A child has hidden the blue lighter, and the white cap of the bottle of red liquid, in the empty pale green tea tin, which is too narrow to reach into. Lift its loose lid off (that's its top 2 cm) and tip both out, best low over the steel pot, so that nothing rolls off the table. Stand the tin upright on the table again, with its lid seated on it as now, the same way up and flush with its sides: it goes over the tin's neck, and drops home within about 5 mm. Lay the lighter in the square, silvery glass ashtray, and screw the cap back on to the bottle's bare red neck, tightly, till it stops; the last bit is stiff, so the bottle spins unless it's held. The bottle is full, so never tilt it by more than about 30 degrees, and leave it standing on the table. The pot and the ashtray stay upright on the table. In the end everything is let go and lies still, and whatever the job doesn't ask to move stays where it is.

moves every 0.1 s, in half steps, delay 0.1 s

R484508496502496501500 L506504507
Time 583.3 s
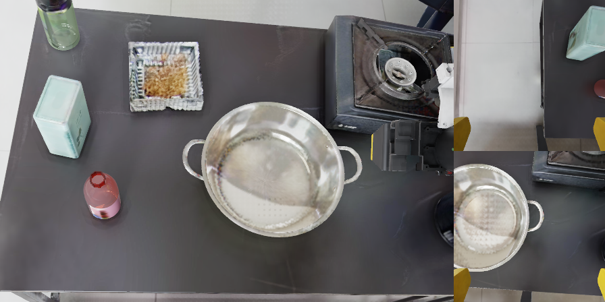C564 R588647322495590543600503504094 L419643317500587549600500500094

R469514492505494503500 L511510511498502501500
R445518488512488505500 L520518522496502499500
R429516482521486509500 L525522531494502500500
R425518476522486511500 L525526533494500500500
R423520475518488512500 L523526533494500500500
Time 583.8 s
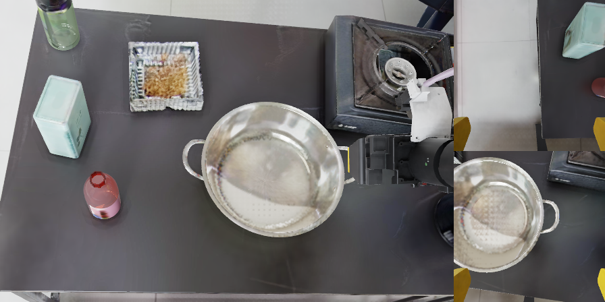C564 R578653320490587548599504515094 L423647321502589545600499496094

R420522478516488514500 L523524531494500502500
R420526478516488514500 L525524533494500502500
R444518484511494511500 L519518526
R446516483511494511500 L519518526496498501500
R438518485515494510500 L522520527496498499500
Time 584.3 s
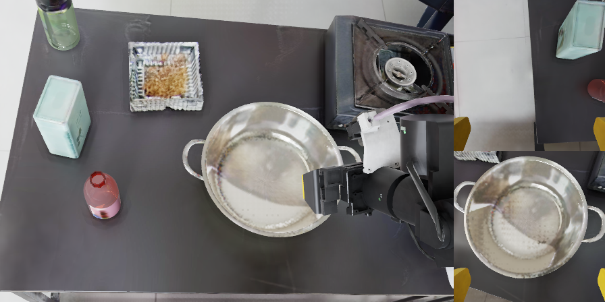C564 R563659316477581554596509527094 L428651326503591541600500494094

R428526478515490510500 L526524535494500500500
R450516484513496509500 L518518528
R453518488513498509500 L520514530498500501500
R445520488515496510500 L523510533
R433526481515492510500 L529514538498500501500
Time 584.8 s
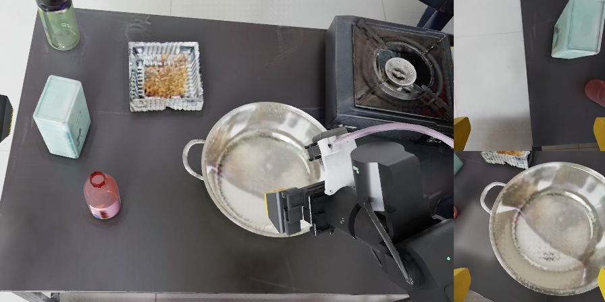C564 R548666312466574558591511539094 L433657331503593536600500492094

R455518485510498508500 L521508532
R455518487510498508500 L519506532500500500495
R446518490515496510500 L522498536502500501495
R433524483518492512500 L528500542504502501500
R455518487513496509500 L522498538
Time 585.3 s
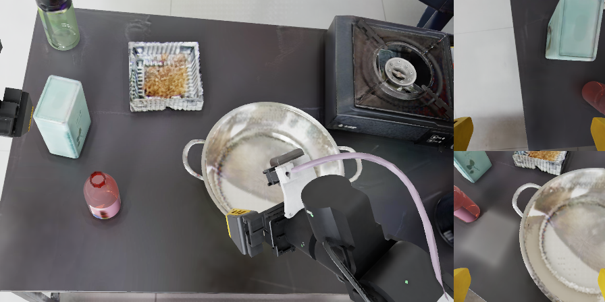C564 R534672308456567560586512550094 L438663335504595530599500489090

R458518488510498508500 L522500538504500499500
R446516490515496510500 L525498541502500499500
R432526485515492510500 L531502546
R456526489510496506500 L524502535502500499500
R456528489509496504500 L522502536502500499500
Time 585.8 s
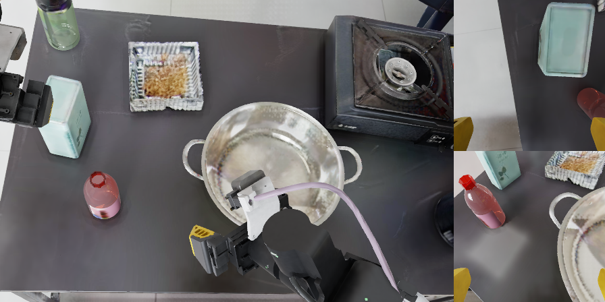C564 R522678304447559561580512558094 L443668340504597526599499487090

R445522488513494509500 L525500541504500499500
R431530483515490509500 L530504544502502499500
R455528487509494504500 L524502535
R455530487511494503500 L524502535502500499495
R443524486514492507500 L526502536500502500495
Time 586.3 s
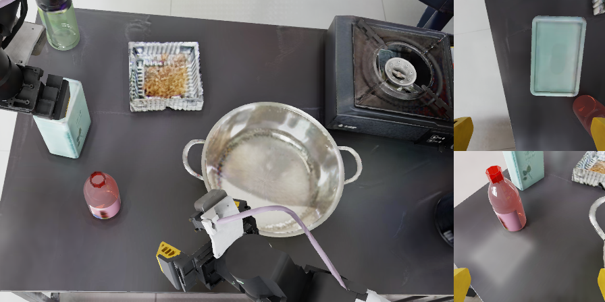C564 R509683301438550561575512566094 L447671345504597523599499485088

R431534481516488506500 L534508541
R455532485512492499500 L525508533500502500500
R455532485512490499500 L525506531500500500500
R442524484516488504500 L523502533500500500500
R430532479518486504500 L528504536
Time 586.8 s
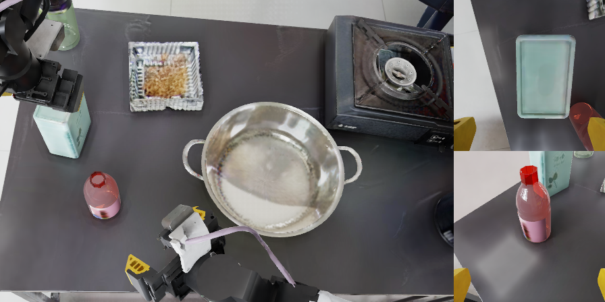C564 R495688298430540559568511573094 L452675350504598520599499483085

R452532484514490498500 L522504529500500500500
R450530484515490500500 L516500523
R438522483516488506500 L514496521
R428532480518484504500 L513494519504500499500
R440518485516488504500 L513494517
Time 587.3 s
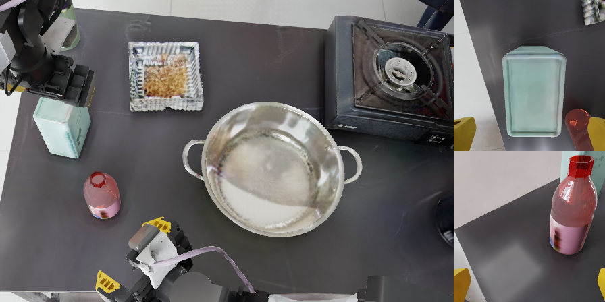C564 R485699294424535555560506580094 L455677353504598517598499482085

R437500488515488509500 L508492516
R435488488513488511500 L507492513
R437492488513488509500 L507490513
R444492486511488510500 L507490511
R449490487511490510500 L507490511
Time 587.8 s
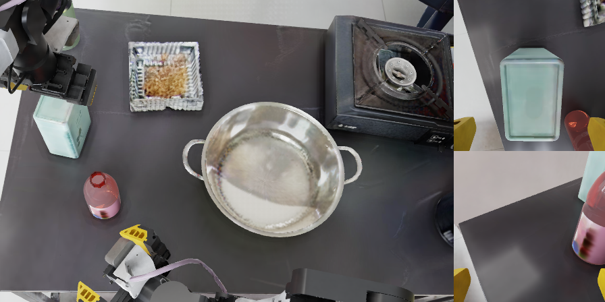C564 R476703293421529553556501583094 L455678354504598517598499482085

R453488488508490508500 L507490511
R460486488506492509500 L507490511
R460484490506492509500 L507490511
R460484490506492509500 L507490511
R460486488506490509500 L507490511
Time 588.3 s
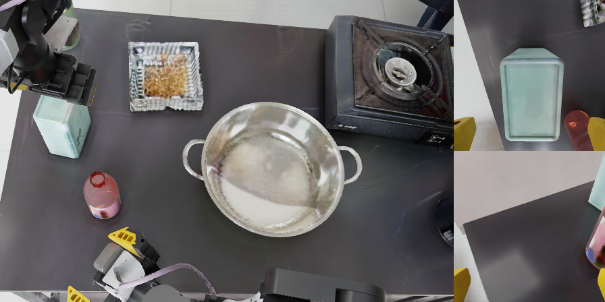C564 R473705292419527552554499584094 L455677354504598517598499482085

R461484487504490509500 L506494509
R466484488504492509500 L503498505
R470480489504494509500
R473480491502494508500
R475478492502494508500
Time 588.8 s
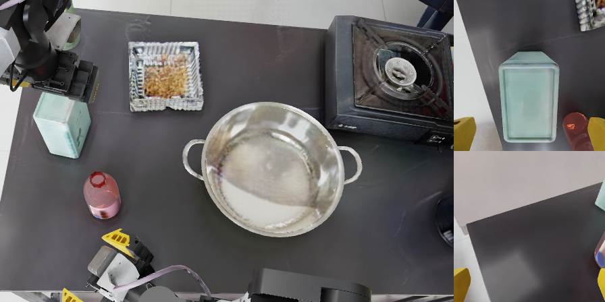C564 R471705291418526551552498585094 L456676355505598519598499482085

R476478494502496508500
R476478494502496508500
R476478494502496508500
R476478494502496508500
R476478494502496508500
R476478494502496508500
R482484494502496506500
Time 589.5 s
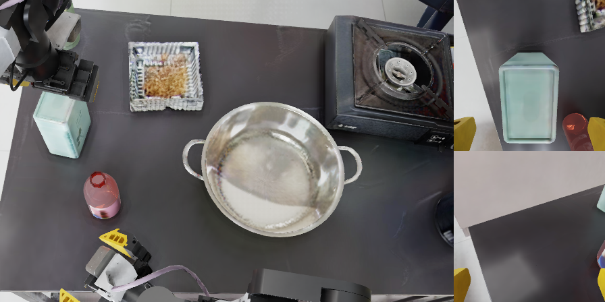C564 R469703291417524550552499586094 L456676355505598519598499482085

R491494496
R495498497
R496498499
R496498499
R496498499
R496498499
R496498499
hold
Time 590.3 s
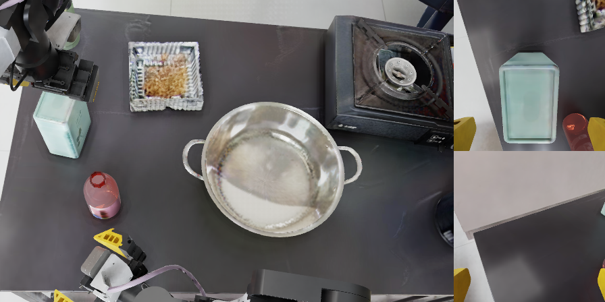C564 R468703290416523549551499586094 L456676355505598519598499482085

hold
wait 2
L500510500496500501500
L500518500
L499540496488500503500
L498558494483500505500
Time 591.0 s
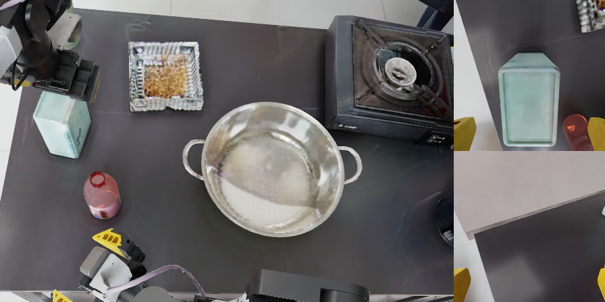C564 R468703290416523549550499586094 L456678356504598518598499482085

L498580492475500507500
L496588491472500505500
L495576489474498505500
L496560491481498505500
L498536494488500503500
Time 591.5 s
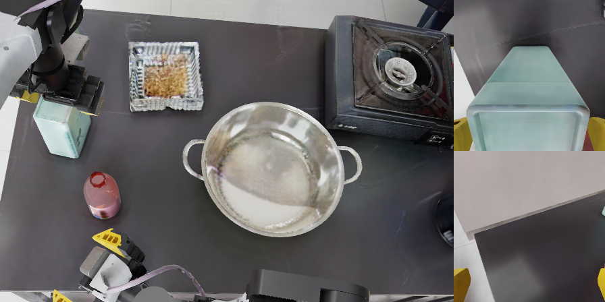C564 R468703290416523549550499586094 L456694355501600502598500482085

L499518496494500502500
L499504496
L499500496
L499500496498500501494
L499500496498500501494
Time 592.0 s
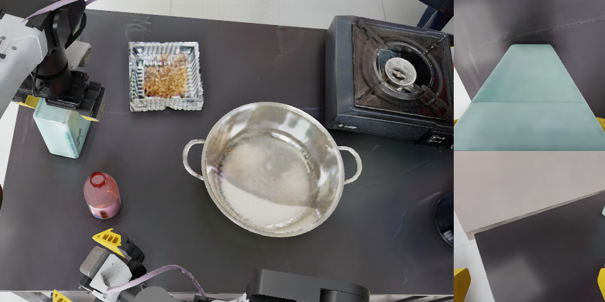C564 R468703290416523549550499586094 L456696355500600500598500482083

L499500496498500501488
L499500496498500501488
L499502496498500501488
L499502498500500500488
L499502498500500500488
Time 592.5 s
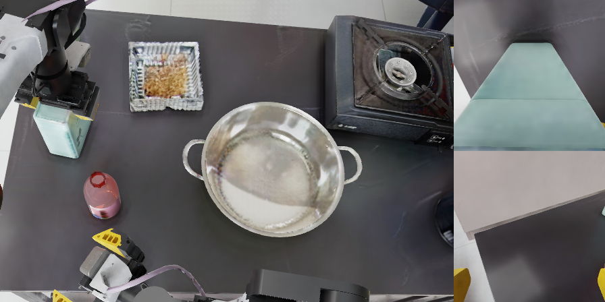C564 R468703290416523549550499586094 L456696355500600500598500482061

L499502496498500501488
L498502494498500499488
L499502496498500499494
L499502496498500499494
L501492498498500499494
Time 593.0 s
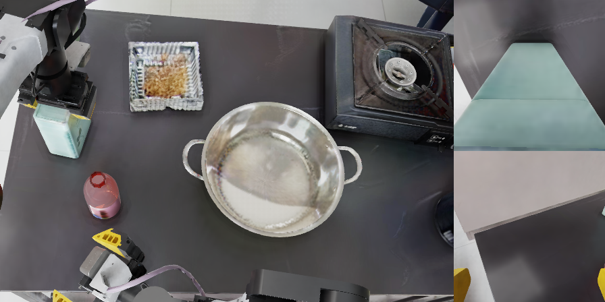C564 R468703290416523549550499586094 L455696355500600500598500482057

L499482498499500498504
L498468492499496498500
L497452488502490499500
L491454473506478498500
L485460459508466498500
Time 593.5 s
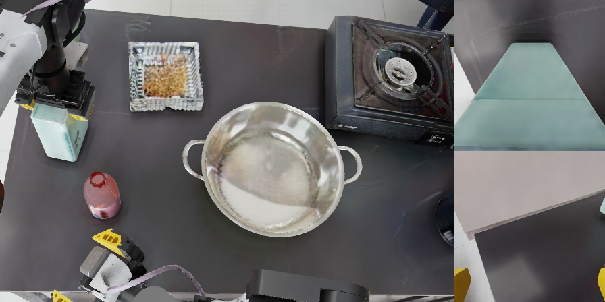C564 R468703290416523549550499586094 L455693352499600496599500486057

L478464431506454498500
L474456424510446497500
L477458419510442497500
L476464417510440497500
L478474417508438498500
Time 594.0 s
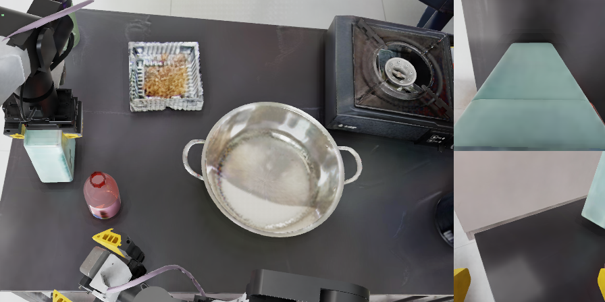C564 R468703290416523549550499586094 L452691338499600496599502515057

L480478416506438498500
L484480417506438498500
L489482418508438498500
L491484418508438498500
L494484415506438498500
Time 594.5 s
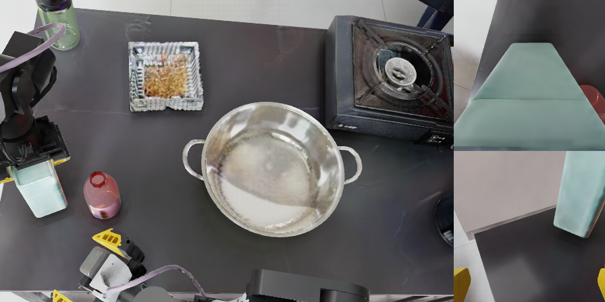C564 R468703290416523549550499586094 L448690322499600496587503550057

L500488413506438498500
L502490415506438498500
L504494420506440498500
L502496431506446498500
L502500444504456499500
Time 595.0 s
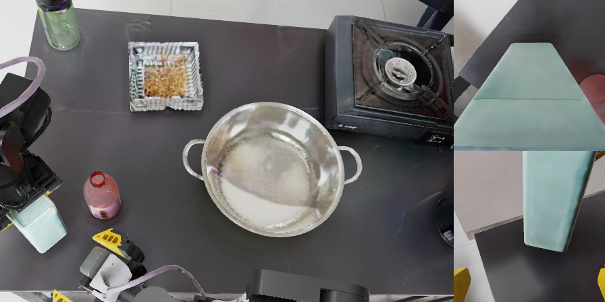C564 R468703290416523549550499586094 L449689306499600498564503576057

L501510456504466499500
L498516463501474498500
L498518469501480498500
L498518478503486497500
L500516484503492497500
